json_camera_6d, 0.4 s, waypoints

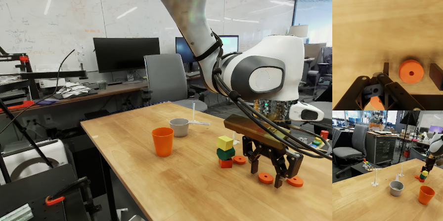R 262 176 477, 5 96 28, -48 -22 85, 64. Camera 337, -5 -95 -30
{"arm": {"position": [0.262, 0.176, 0.477], "rotation": [-0.875, 0.180, -0.450, -0.481, -0.222, 0.848], "gripper": 0.064}}

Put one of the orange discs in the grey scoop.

{"arm": {"position": [0.266, 0.172, 0.481], "rotation": [-0.866, 0.192, -0.461, -0.497, -0.236, 0.835], "gripper": 0.064}}
